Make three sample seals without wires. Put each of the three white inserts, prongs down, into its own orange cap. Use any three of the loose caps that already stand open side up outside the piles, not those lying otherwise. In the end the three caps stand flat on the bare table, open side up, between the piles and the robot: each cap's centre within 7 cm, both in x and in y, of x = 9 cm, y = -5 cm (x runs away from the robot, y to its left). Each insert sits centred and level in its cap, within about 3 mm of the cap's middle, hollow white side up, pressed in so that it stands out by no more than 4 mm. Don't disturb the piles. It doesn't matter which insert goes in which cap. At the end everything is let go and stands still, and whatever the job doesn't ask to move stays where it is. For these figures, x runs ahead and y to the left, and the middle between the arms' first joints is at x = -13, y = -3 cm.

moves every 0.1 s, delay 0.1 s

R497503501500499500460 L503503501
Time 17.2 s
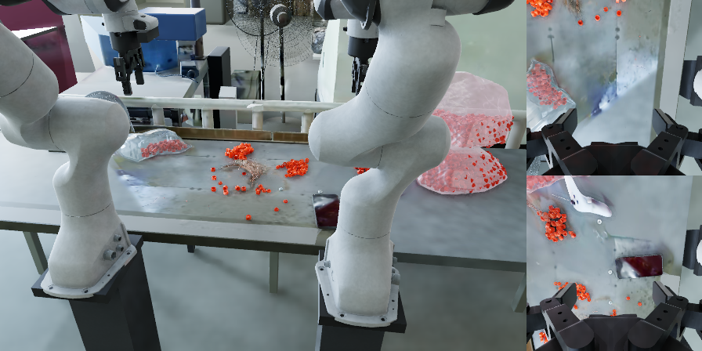C530 R562589503501600502491502400085e550505384 L411589522502600501491501400085e396505404

R495506501500498500460 L506506501
R487515503500496500460 L514514503500502500500
R479523505500494500469 L522523504500504500500
R468536508499491500485 L533537505499505500500
R461546510499489501494 L541548506498506500500
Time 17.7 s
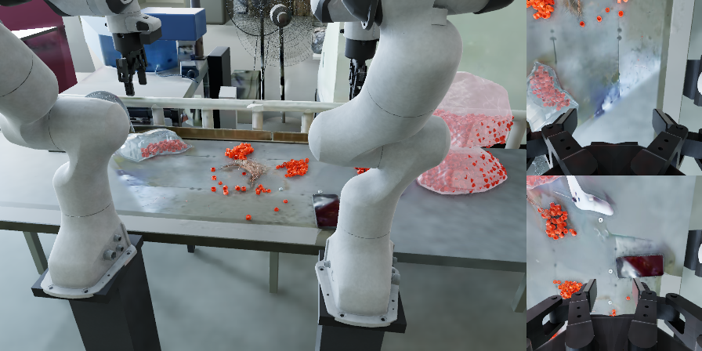C530 R559592504502600503495503400036e550504386 L414591523501600503487503401085e396504406

R453555511498487501500 L549558508497507500500
R449562512498486502500 L553564510497507500500
R446567513498484502500 L557569511496507500460
R444571513497484502500 L559573511496507500460
R444573513497483502500 L560576511496507500460
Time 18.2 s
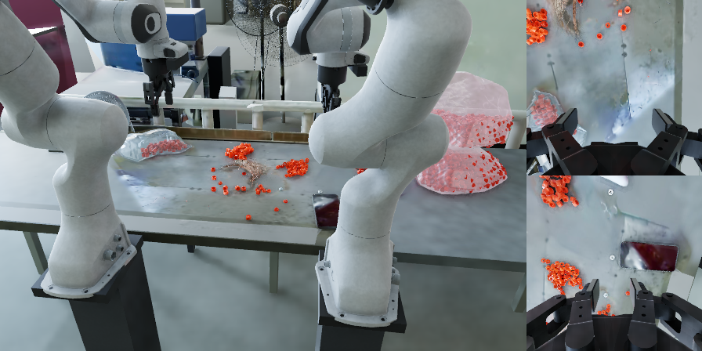C530 R544609508502600503510503401036e552501397 L430608526501600504477504403076e398500418

R444575513497483502500 L560578510496507500468
R447575513497484502500 L557577510496506500483
R450575512497485502500 L554575511496506500492
R456570512497487502500 L548571512496505501500
R461566513497488501500 L542568512497505501500
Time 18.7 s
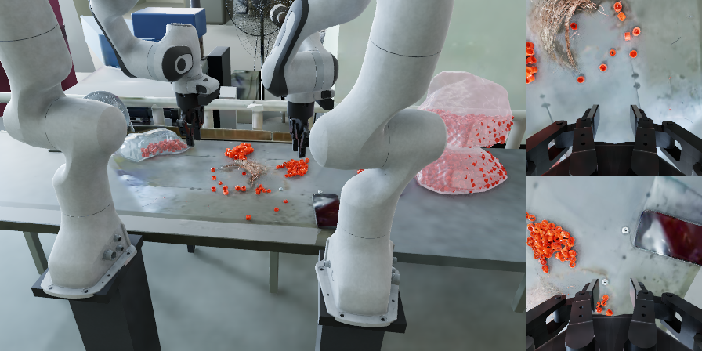C530 R525634512501600502529502404036e549497423 L449633529501600503467503406036e407498445

R470559512497490500500 L533562511497503501500
R476554511498493500500 L526557509498502501500
R483545508498497500500 L517547507
R489538506 L510539505
R493527504 L505528505
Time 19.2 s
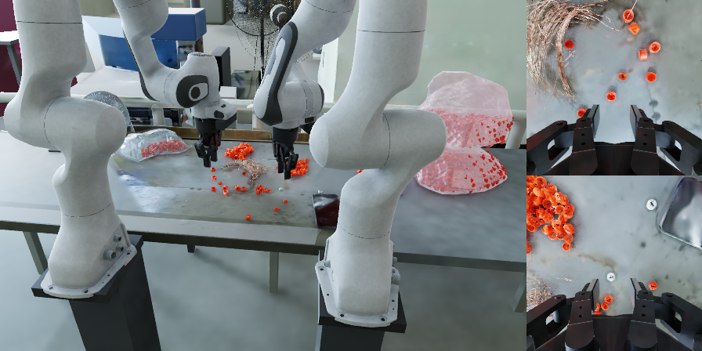C530 R516653514500600500539500408036e546502447 L459651531501600501463501407036e414503467

R497518504 L502520504
R498511503 L502513504
R499506503 L502509503
R498504503 L502508502
R498504502 L502508502
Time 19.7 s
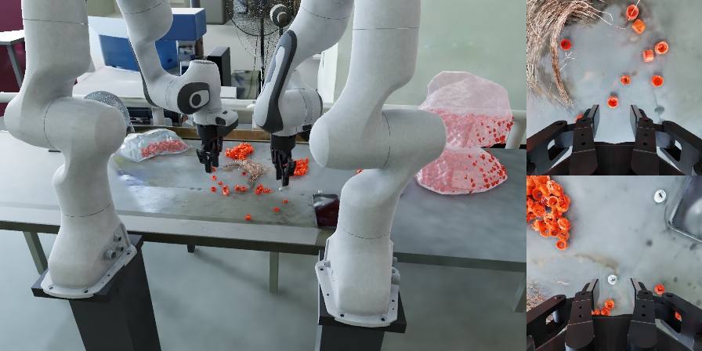C530 R515657515500600499539499408036e545504454 L460656531501600500463500407036e416506472

R499504502 L501508502
R499505502 L502508502
R499505501 L502507501
R499504501 L501505501
R499503501 L500502501
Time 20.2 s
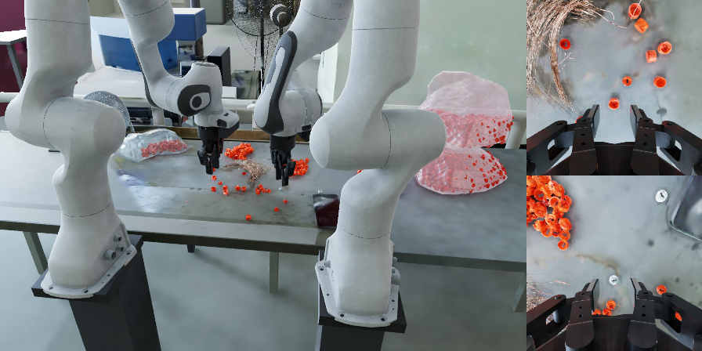C530 R515658515501600499539499408036e544505454 L460657532500600500463500407036e417506474

hold
L499498501
L499497500
L499498499
L499498499
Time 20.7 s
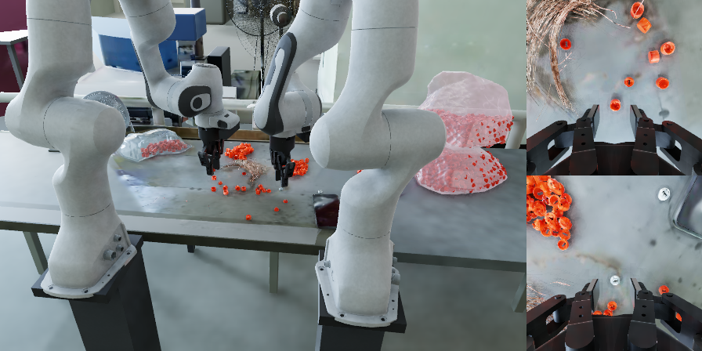C530 R514659516500600499539499408036e544505455 L460658532500600500463500407036e417507475

L499498499
L499498499
L499498499
L499498499
L499498499
L499498499
L499498499
L499498499
L499498499
L499498499
L499498499
R500501499 L499500499
R500502499 L499502498
R500504499 L500505498
R499506499 L500507498
R499508499 L500510498
R499510498 L500512498
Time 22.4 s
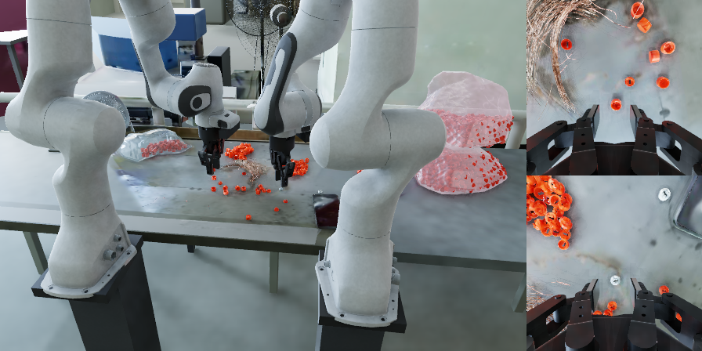C530 R514659516501600500539499408036e544505455 L460658532500600501463501407036e417507475

R499512498 L500514498
R499513498 L500517498
R499513499 L501518499
R499512499 L502519499
R499510500 L503518499
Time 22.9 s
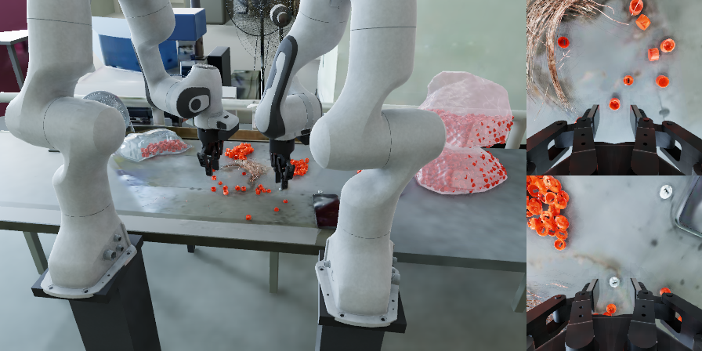C530 R514661515501600500539499408036e544506457 L460659532500600501463501407036e417507475

R499508500 L503516499
R499507501 L503514500
R499506501 L503512501
R499505501 L503512501
R498505501 L503511501
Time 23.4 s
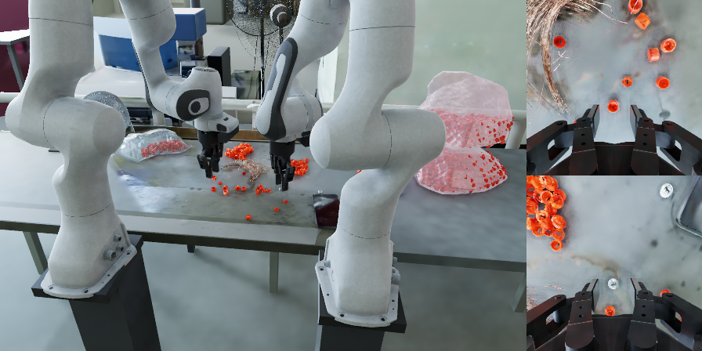C530 R514662515501600500539499408036e544507458 L460661532500600501463501407036e418508477

R498505501 L503511501
R498504501 L503508501
R499502502 L503505503
L503501504
L502499504
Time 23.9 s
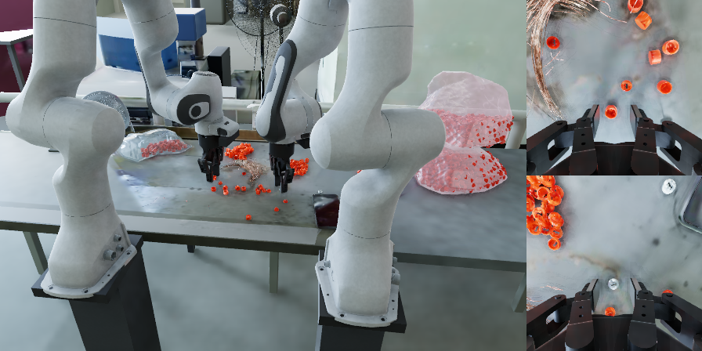C530 R514664515500600499539499408036e543508459 L460664531500600500463500407036e419510479

L500498502
L499498500
L499498499
L499498498
L499498498
L499498498
L499498498
L499498498
L499498498
L499498499
L499498499
L499498499
L499498499
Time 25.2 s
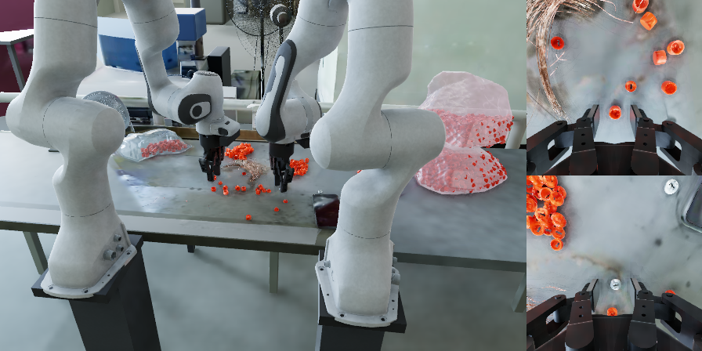C530 R514664515500600499539499408036e543508460 L460664532500600500463500407036e419510479

L499498499
L499498499
L499498499
R501499499500499500464 L499498499500501500464
R501499499500499500464 L499498499500501500464
R501499499500499500467 L499499499500501500465
R501499499500499500482 L500499499500501500481
R501499499500499500493 L500500499499501500486
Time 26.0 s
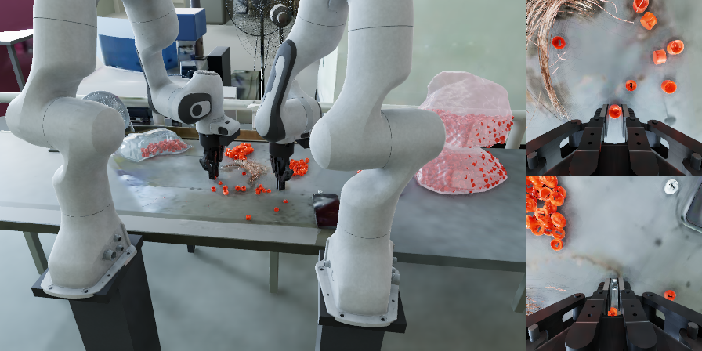C530 R514664515500600500539499408007e543508460 L460663532500600500463500407014e419510479

R501499499500499500493 L500500498499501500486
R501499499500499500493 L500500499500500500486
hold
hold
hold
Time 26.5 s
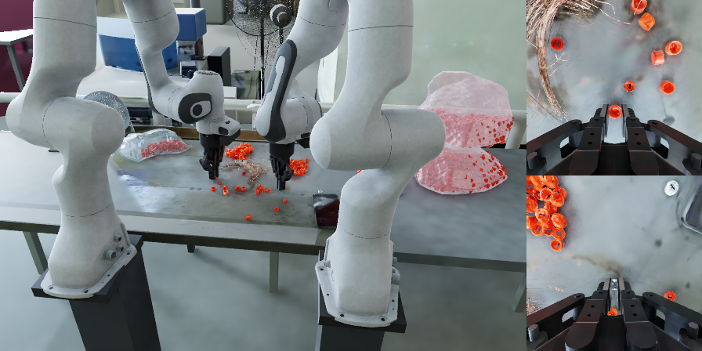C530 R514663515500600500539499408007e543508460 L460663532500600500463500407014e419510479

hold
hold
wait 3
R500498500 L500498501
R500496500 L500494501
R500488500500501501493 L500488501
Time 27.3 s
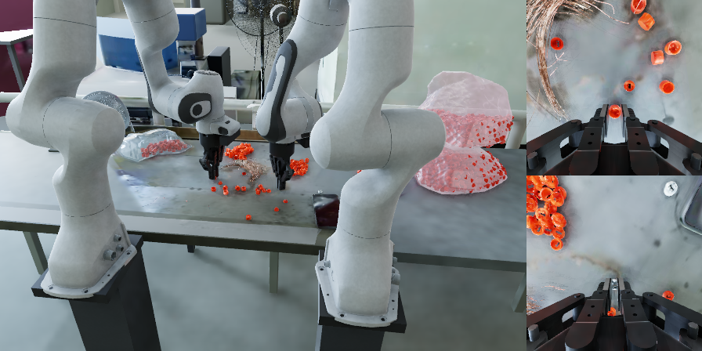C530 R514663515500600500540499408007e544507458 L460663532500600500463500407014e419509478

R500482499 L499482500
R502472497498505505493 L499480499
R504466495496508509493 L499479497
R508460492493513515493 L505484492
R511456490491517518493 L510490486
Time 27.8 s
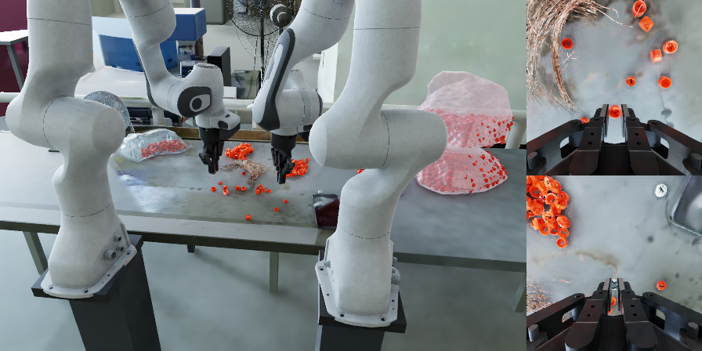C530 R514656515495600496536499407007e546504452 L460657533499600502463501407014e418507474

R514455488488522524493 L524496472
R515455487486526528493 L536499460497500499490
R515457486484530533493 L551501446497499499490
R517460486482533536493 L562500437498498499490
R519467487481535540495 L567499432498497499490
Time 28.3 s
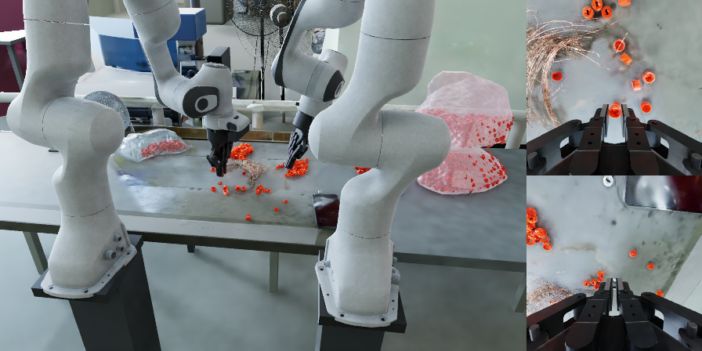C530 R520640509460590485509487401004e550499437 L470656522500600501460501408014e419505470

R520473488480537542500 L568498431
R520483489479538543500 L562501438
R520490490478539543500 L555504446
R519499493478538542496 L543508462
R519505495478537541496 L534513476
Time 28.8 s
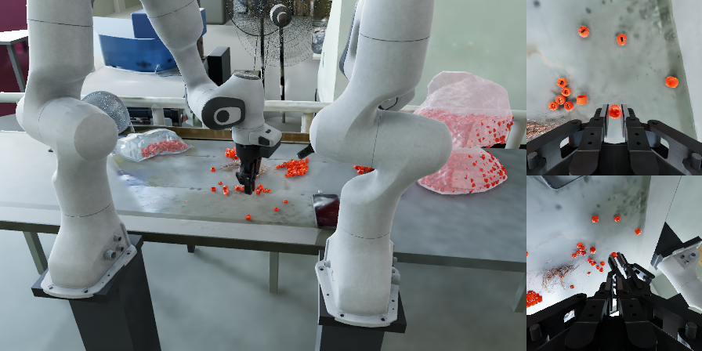C530 R528628501415553494479457412004e558499437 L492656497501600500461500408014e427505464

R519509497480534538496 L523517490
R519510498481532535496 L516521498
R517510500484528530496 L512523503
R516510501486524526496 L511522505
R513510503489519520496 L512520504
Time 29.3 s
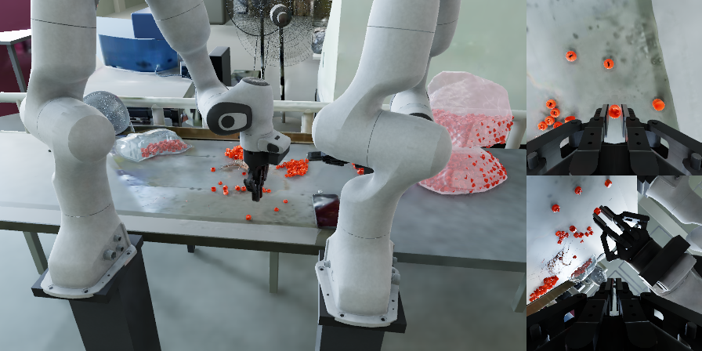C530 R534627496403513522476427436004e574505450 L496657491500600501462501408014e430506463

R511509504491515515496 L513518503
R508509506494511509496 L513516502
R506509507496507505496 L513515502
R505508507497505502496 L512514502
R504508507498504501496 L512513503
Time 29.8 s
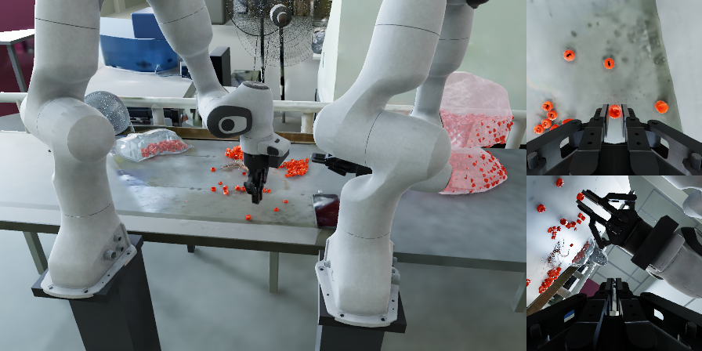C530 R536627495406500534480419444004e582510456 L496660492500600500462500408014e431508465

R504508507498504501496 L512512503
R504508507498504501496 L512512503
R504508505498503501496 L512512503
R502507503 L511512502
R501505502 L507511500
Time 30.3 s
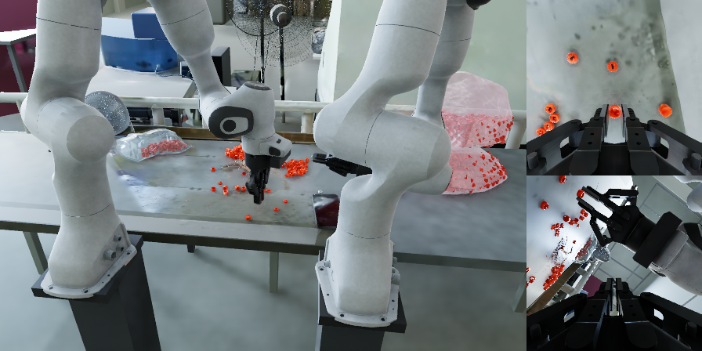C530 R537628497407500537479418446004e582511456 L498660492501600500462501407014e433508466

R500503503 L504508500
R499501503 L501503500
R500500502
L497498500
L497497499
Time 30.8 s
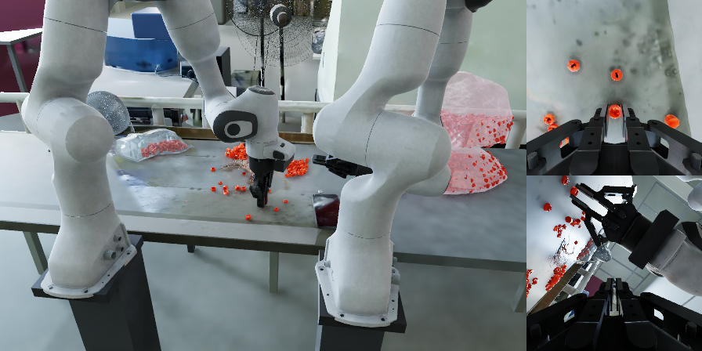C530 R537629497407499537479418447004e583512458 L500663493500600499463499407014e435511468

L497497499
L497497499
L497497499
L497497499
L497497499
L497497499
L497497499
L497498499
L497497499
L497497499
L498497499
L499498500
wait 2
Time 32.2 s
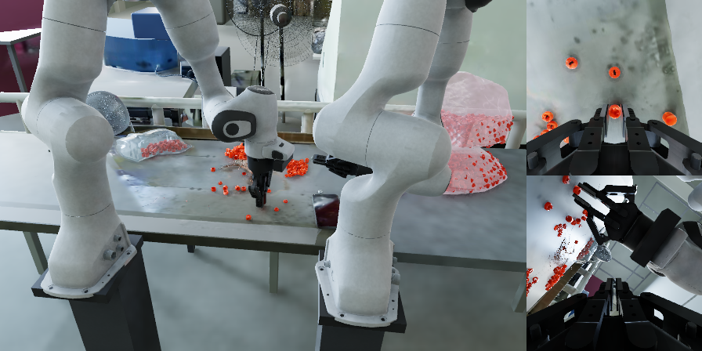C530 R537629498407499537479418446004e583512458 L499663492500600499463500407014e435510468

hold
hold
L501500500500500500522
L500500500500500500522
L501500500500500500522
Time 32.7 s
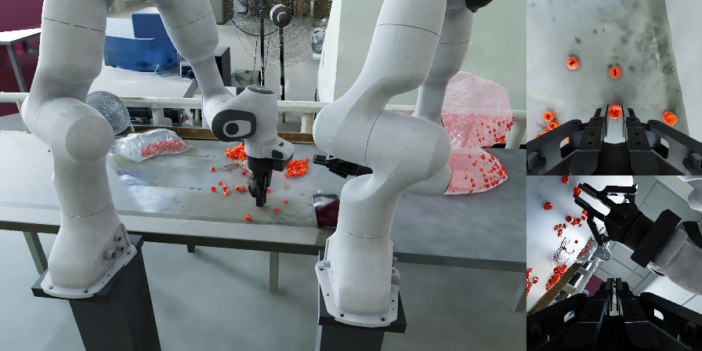C530 R537629497407499537479418447004e583512458 L499663492500600500463500407023e435510467

L500500500500500500513
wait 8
L501499500
L501497500
L500491500
L500485500
L501476500498499499500
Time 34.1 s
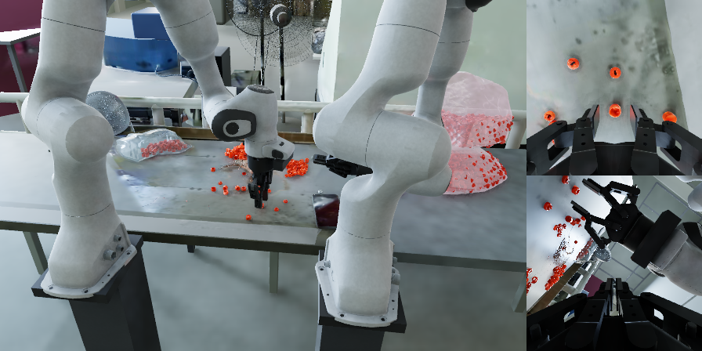C530 R537629497407499537479418446004e583512458 L499662492500600500463500407036e434510467

L502469500495497498500
L504462501489493495500
L506458503484490492500
L510456505478486488500
L514456507474483485500
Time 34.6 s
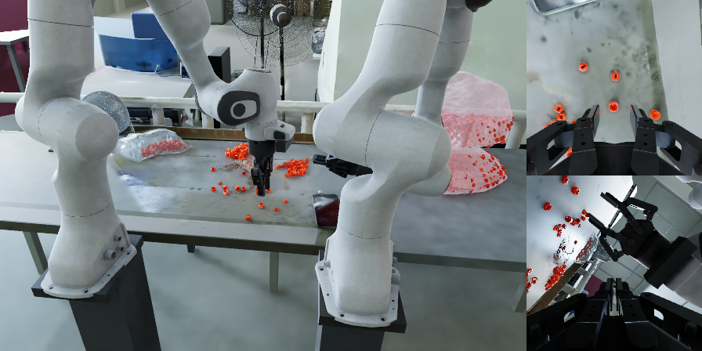C530 R537629497407499537479418446004e583512458 L501650492505599489472491404036e427505463

L522458509468479481500
L528460509464476478500
L533465510460473475485
L537470512458471473485
L540479513456469472485
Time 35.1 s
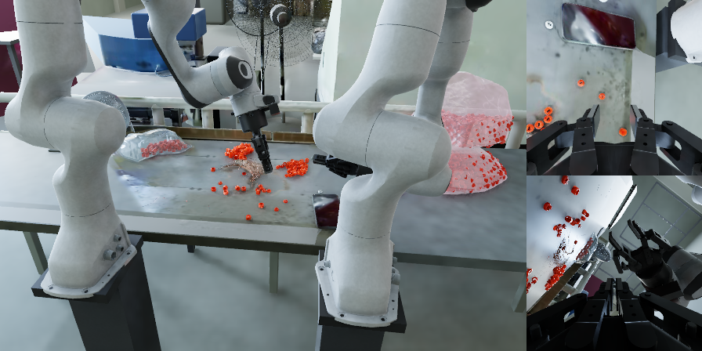C530 R537629497407499537479418446004e583512458 L506633494538580454499451413022e419504465

L542489515456468471500
L543498517456469472500
L542503519458470472500
L542504519461472474500
L541504520465473475500
